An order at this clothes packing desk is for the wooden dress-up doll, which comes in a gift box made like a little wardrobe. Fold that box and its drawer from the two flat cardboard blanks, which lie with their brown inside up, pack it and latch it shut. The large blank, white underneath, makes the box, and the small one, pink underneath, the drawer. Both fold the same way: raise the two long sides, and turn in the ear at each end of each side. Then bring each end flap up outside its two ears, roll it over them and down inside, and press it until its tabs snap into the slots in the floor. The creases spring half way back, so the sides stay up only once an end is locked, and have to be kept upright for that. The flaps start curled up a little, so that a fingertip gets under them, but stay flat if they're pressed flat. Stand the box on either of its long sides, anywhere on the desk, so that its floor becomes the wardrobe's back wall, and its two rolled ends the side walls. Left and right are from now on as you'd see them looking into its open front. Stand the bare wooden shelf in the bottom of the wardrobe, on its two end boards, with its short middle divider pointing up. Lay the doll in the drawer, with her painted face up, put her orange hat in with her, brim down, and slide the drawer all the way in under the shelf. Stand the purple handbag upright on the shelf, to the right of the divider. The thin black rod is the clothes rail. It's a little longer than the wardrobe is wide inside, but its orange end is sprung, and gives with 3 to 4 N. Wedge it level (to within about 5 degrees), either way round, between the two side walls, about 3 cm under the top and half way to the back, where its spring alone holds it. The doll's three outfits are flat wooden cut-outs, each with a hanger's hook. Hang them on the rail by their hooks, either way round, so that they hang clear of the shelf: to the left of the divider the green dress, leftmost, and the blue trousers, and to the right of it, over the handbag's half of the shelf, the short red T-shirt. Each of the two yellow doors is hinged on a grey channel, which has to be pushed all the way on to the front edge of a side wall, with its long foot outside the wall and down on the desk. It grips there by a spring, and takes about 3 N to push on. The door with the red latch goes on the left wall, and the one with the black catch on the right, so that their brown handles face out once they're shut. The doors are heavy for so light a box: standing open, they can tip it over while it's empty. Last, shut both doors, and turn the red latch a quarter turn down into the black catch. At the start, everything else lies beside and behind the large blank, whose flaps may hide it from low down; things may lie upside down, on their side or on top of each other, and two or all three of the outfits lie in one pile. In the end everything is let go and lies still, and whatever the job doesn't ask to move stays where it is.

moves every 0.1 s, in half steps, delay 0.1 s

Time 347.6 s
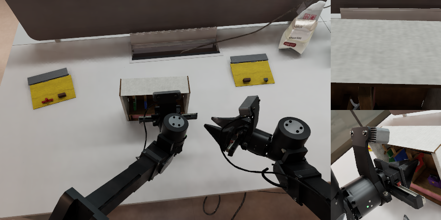C561 R528638318416519552554548570044 L498660354489528595599500511006

L497506513
L500504506
hold
L500508500
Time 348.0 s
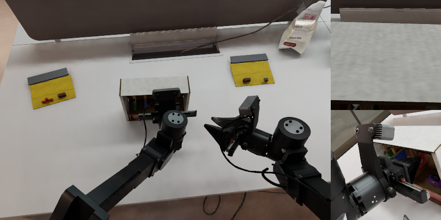C561 R528638318416519552554548570044 L497661356489528595599500511006

L500514500
L502516500
L500518500
L500512500
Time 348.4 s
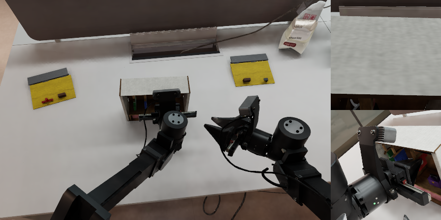C561 R528638318416519552554548570044 L498662356489529595599501511006

L500508500
L500506500
L500504500
L500504500500502500514
L500506500500502500508
